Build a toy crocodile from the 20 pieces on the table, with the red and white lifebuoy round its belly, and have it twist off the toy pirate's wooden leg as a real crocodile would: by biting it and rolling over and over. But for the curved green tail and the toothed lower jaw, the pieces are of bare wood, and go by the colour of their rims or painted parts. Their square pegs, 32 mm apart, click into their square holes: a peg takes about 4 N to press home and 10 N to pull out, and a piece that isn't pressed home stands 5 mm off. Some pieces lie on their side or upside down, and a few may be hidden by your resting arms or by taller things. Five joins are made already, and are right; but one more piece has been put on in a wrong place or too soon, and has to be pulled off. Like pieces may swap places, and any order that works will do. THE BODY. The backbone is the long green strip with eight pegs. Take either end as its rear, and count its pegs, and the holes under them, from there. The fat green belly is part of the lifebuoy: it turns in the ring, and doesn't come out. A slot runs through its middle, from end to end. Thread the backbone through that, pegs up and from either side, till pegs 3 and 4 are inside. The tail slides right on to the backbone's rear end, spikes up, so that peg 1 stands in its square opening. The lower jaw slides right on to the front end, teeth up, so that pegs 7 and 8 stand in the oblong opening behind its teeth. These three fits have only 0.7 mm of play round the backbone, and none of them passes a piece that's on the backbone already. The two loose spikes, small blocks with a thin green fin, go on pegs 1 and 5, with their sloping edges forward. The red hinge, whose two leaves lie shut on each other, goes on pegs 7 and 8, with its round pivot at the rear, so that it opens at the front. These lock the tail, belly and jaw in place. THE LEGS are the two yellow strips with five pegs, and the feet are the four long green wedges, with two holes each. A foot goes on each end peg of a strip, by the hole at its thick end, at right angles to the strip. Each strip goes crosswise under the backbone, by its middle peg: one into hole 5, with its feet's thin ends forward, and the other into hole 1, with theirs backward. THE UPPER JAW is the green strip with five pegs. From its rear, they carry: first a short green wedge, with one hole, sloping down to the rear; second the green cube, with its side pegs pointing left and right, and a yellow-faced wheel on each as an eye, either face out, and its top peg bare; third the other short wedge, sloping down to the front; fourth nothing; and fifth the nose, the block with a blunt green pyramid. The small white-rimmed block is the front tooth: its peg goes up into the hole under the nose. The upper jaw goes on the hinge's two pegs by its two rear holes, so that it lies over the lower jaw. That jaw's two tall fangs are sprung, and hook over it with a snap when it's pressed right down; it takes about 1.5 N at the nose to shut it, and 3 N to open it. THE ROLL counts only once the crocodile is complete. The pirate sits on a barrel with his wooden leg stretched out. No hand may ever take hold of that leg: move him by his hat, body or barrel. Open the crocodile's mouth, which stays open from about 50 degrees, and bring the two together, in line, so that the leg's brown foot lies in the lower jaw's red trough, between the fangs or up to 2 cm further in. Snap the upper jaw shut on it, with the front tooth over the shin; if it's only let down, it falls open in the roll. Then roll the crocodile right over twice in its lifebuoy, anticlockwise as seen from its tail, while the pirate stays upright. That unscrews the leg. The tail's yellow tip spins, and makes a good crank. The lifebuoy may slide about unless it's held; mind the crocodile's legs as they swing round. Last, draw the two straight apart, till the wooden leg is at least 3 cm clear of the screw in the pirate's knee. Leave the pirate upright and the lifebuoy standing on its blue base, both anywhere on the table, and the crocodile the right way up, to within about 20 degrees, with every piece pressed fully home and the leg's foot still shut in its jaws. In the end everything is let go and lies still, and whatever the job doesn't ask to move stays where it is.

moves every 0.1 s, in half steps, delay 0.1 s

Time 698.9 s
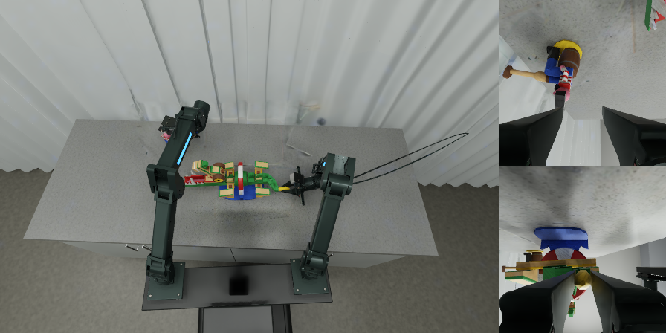C562 R531763361409542497504500400018 L420727408436571527467506406047

L423542599512516561500
L437530566507508537500
L455520535503504518500
L485506515502502506500
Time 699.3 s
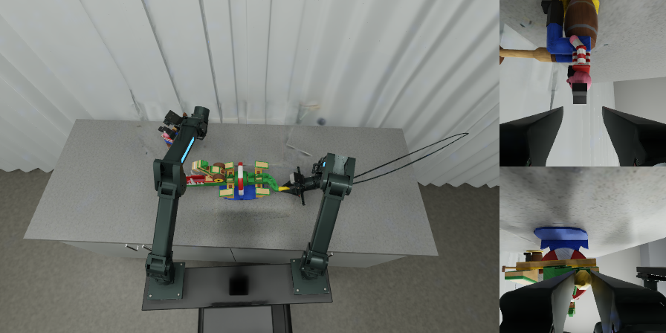C562 R531763361409542497504500400018 L408734420422552535459501409047

L497504508
L502504504
L502504504
L502504502
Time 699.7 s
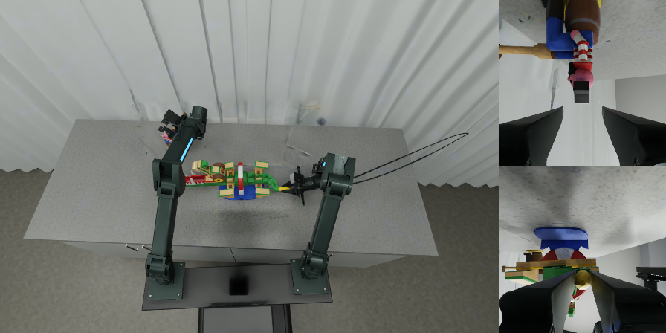C562 R531763361409542497504500400018 L408734421422551536459501409047

L502506502
L502504502
hold
hold
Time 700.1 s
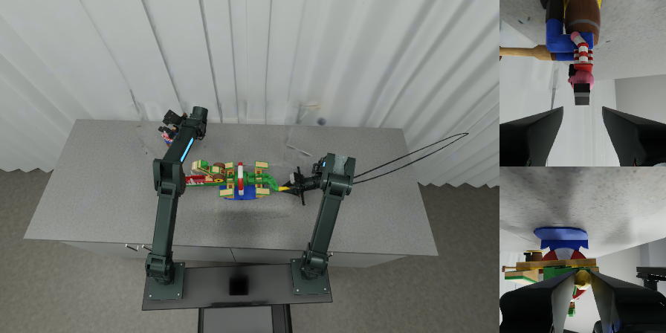C562 R531763361409542497504500400018 L408734421421551536459500409047

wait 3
L490506503
L479512507
L471518510
L471520508
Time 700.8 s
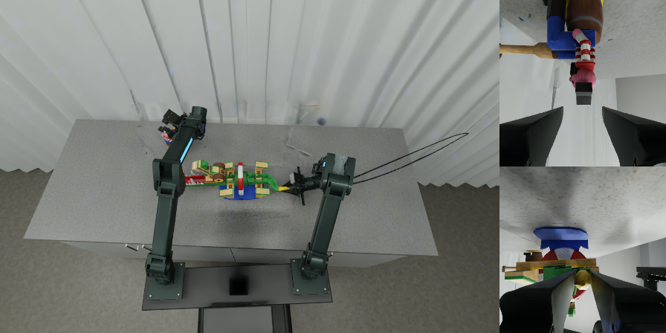C562 R531763361409542497504500400018 L406735422421550536459501409047

L479520509
L487514509
L489514507
L489512507
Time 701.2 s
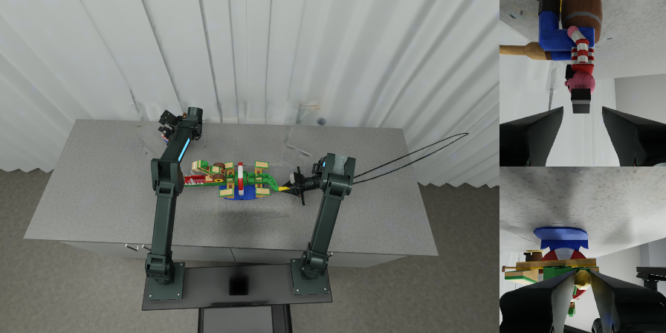C562 R531763361409542497504500400018 L402737423421549535459500409047

L487512507
L492512505
L494510506
L496508504
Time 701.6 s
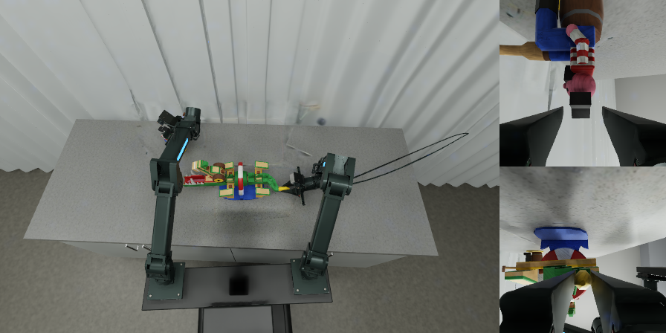C562 R531763361409542497504500400018 L400738424421549535459500409047

L498508504500502496460
L498506502500502498460
L500506500498502498473
L500504500498502498487
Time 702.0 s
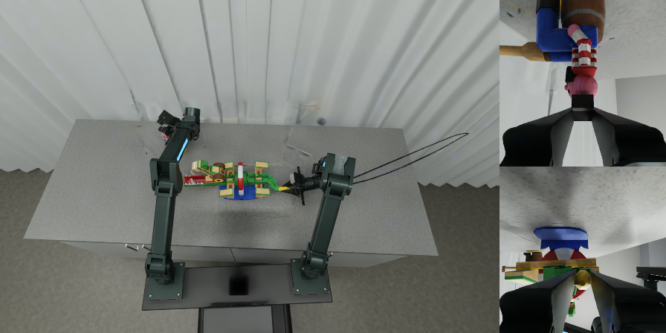C562 R531763361409542497504500400018 L400739425421549536459500409020

L500504500498502496487
L500504500498502496487
L500504500
L500504500
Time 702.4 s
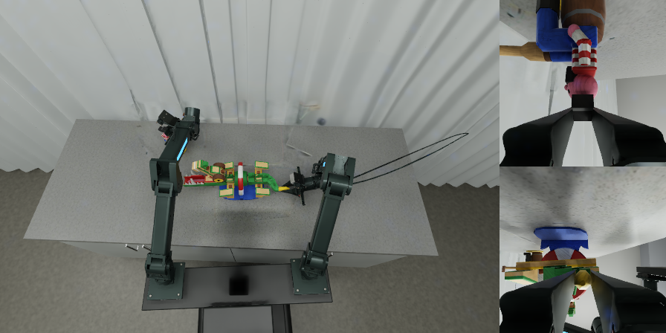C562 R531763361409542497504500400018 L400739425421550536458501409020

L502504498
L502504500
L504504500
L502504500
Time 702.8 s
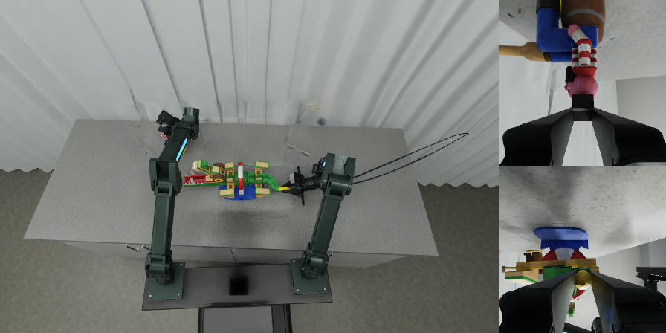C562 R531763361409542497504500400018 L399739425422550536458501409020

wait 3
L502496498
L502488498
L495468486
L488446473
L477446462502506504490
L461446457507510509490
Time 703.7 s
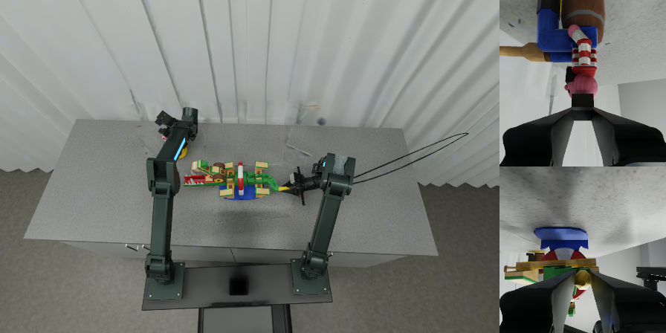C562 R531763361409542497504500400018 L400738421425556536455498411020

L453446458515518511490
L451444460517524511490
L449444458519538509490
L447444454520546507490
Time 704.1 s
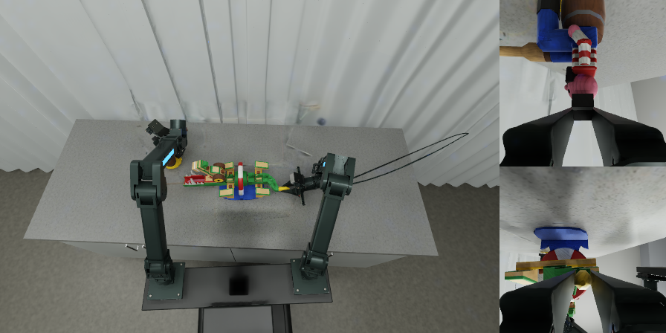C562 R531763361409542497504500400018 L393738407435558549438496422020

L444444450521556510490
L442442448521562510490
L447444450521566510490
L451444452521564510490
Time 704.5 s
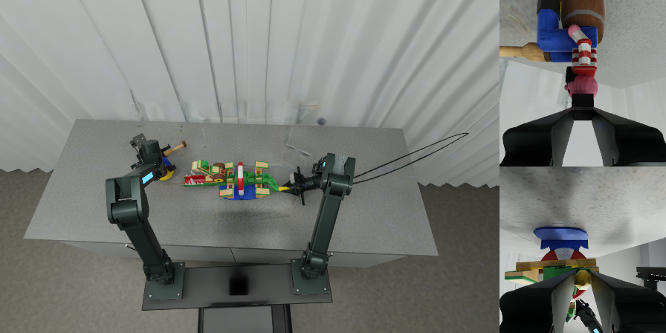C562 R531763361409542497504500400018 L384737392460559570413500451020

L455446451521562510490
L456450445519562509490
L457456433519556509490
L460466423517550511490
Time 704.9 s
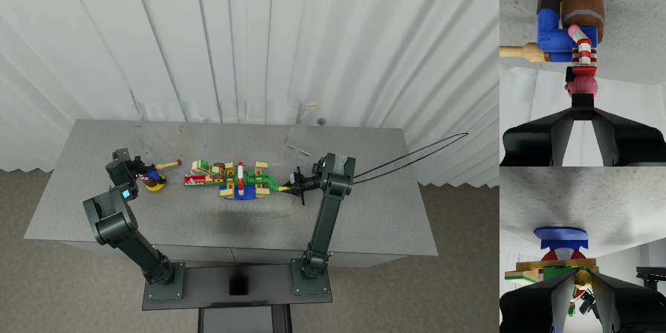C562 R531763361409542497504500400018 L376736380486557581402504480020

L495488437513532511490
L525502458513516511490
L535496489513510509490
L526488502512506505490
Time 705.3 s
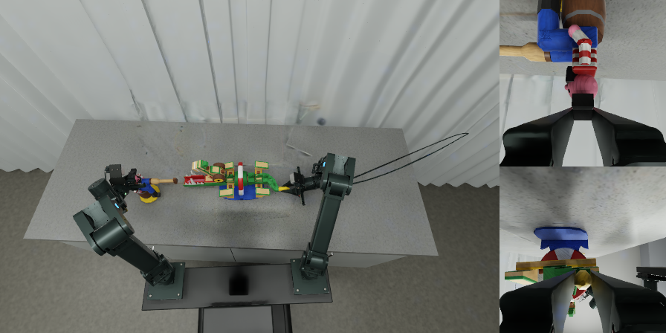C562 R531763361409542497504500400018 L375738367497553585400501496020

L518488505508504501490
L510488507508502501490
L506486506506502500490
L506486506506502500490
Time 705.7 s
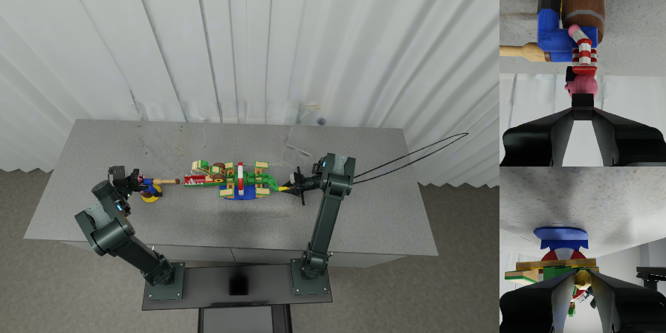C562 R531763361409542497504500400018 L377739367498552585400500497020

L506486506
L506486506
L504486504
L502488504
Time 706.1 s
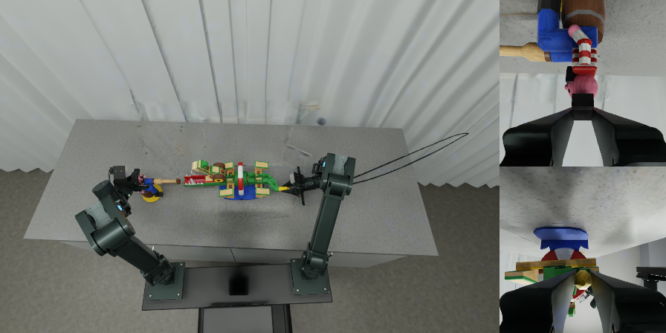C562 R531763361409542497504500400018 L378739367499552585400501498020

L498488506
L496488506
L494488504
L494490504
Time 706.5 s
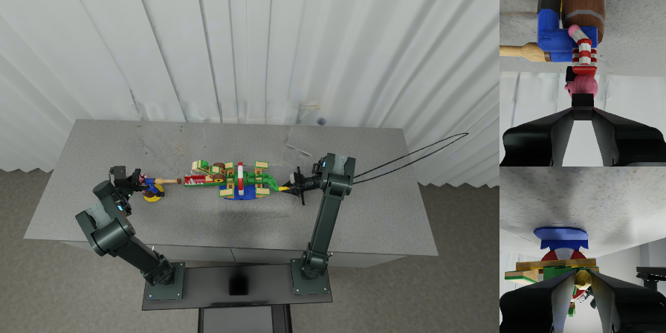C562 R531763361409542497504500400018 L378738367499551586400502498020

L494494504
L496498502
hold
hold
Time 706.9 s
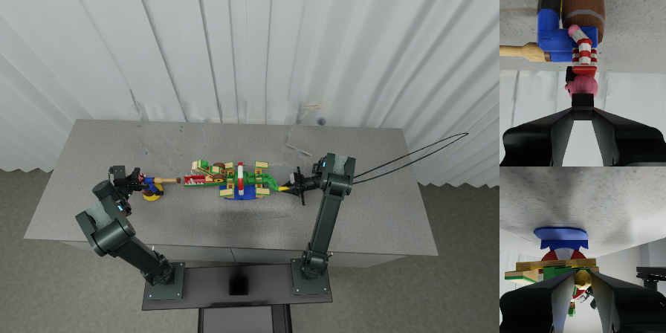C562 R531763361409542497504500400018 L378737367499550586400501498020

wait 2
L506502498500498500490
L514502497500494500490
L530504498
L542504499
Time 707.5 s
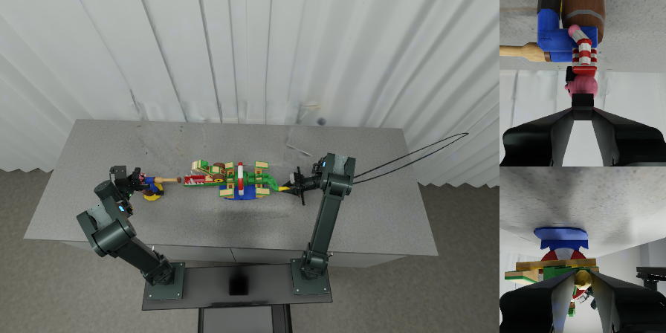C562 R531763361409542497504500400018 L380737367497550586400500497020

L548504500
L548504500
L530502498
L524502498
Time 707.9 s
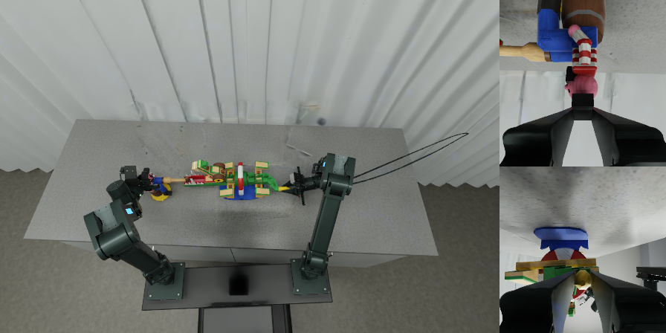C562 R531763361409542497504500400018 L389738367499550586400501498020

L522502498
L526502500
L518500499
L512500499
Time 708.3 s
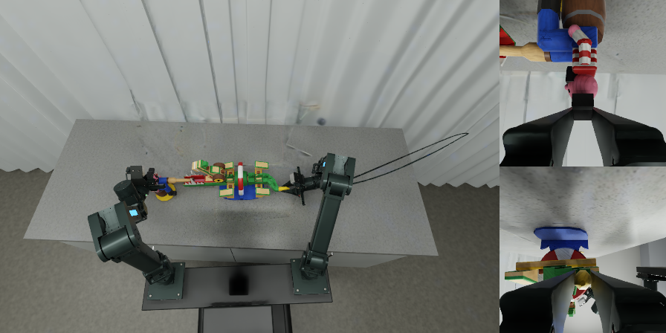C562 R531763361409542497504500400018 L394738368498550586400501497020

L510502499
L514504497
L514502497
L508504499
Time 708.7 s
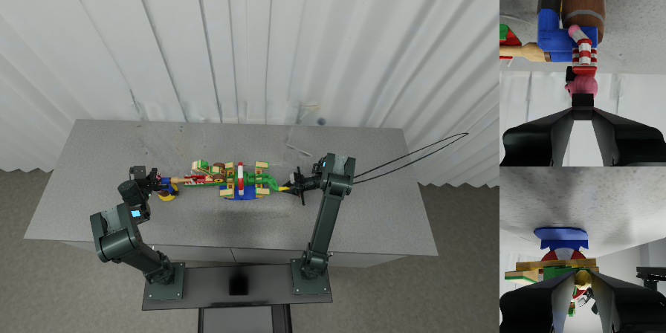C562 R531763361409542497504500400018 L397739367498551586400501497020

L504508498
L500508498
L498506498
L498508496
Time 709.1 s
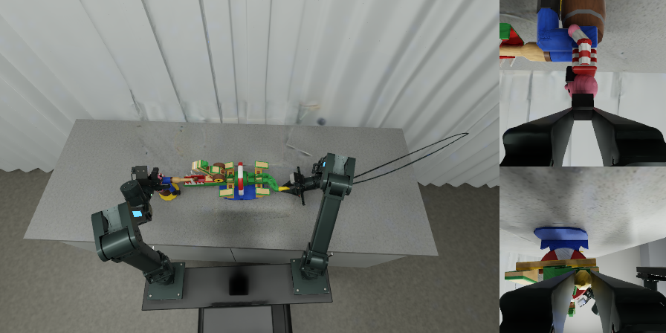C562 R531763361409542497504500400018 L397739368498549587400500497020

L498508496
L498508496
L498508494
L498508494
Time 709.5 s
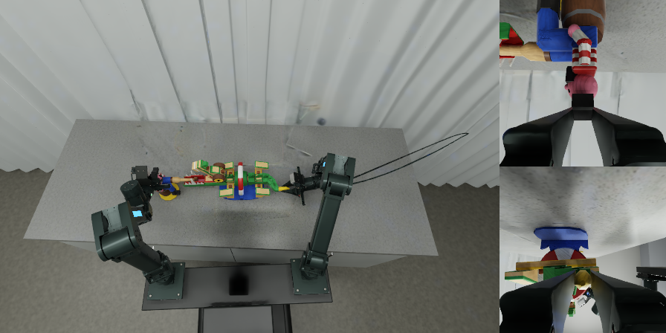C562 R531763361409542497504500400018 L397739368497549587400500497020

L498506496
L498506496
L500506496
L500506496
L500506496
